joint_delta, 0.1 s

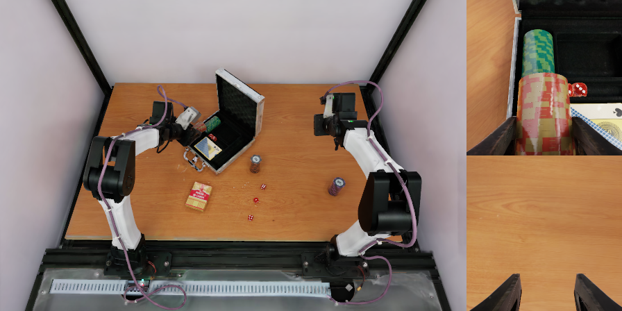R joints 1 91 66 -22 -1 -3, 437 -296 160, 68 3 -73, 6 -100 3, 39. L joints -8 112 68 -5 27 25, 466 154 72, 51 -54 -67, -71 -70 3, 39. Camera -178 1 952, 52 1 -85, 0 -100 -1

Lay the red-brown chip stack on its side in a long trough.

R500500500500500500501 L496517486539482497488
